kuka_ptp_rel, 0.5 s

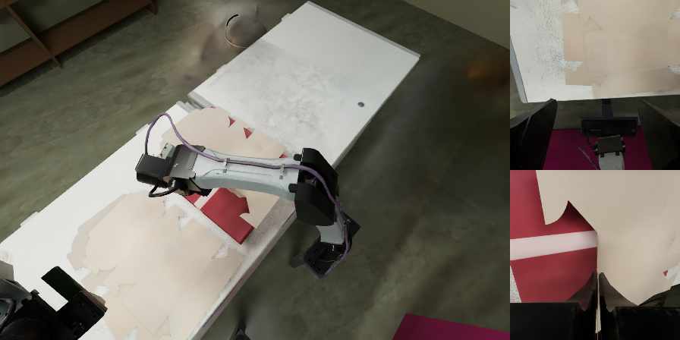R joints 31 113 102 -69 30 16, 365 -97 137, 38 -35 -86, 13 -90 42, 2. L joints 10 84 110 -88 5 10, 270 270 303, 47 0 -88, -1 -100 -1, 87. Camera 90 18 777, 29 -31 -91, -72 -69 0

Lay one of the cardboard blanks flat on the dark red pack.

R: PTP_REL {A1 2.46, A2 3.00, A3 3.29, A4 -1.59, A5 0.12, A6 2.66}
R: GRIP(0.0)
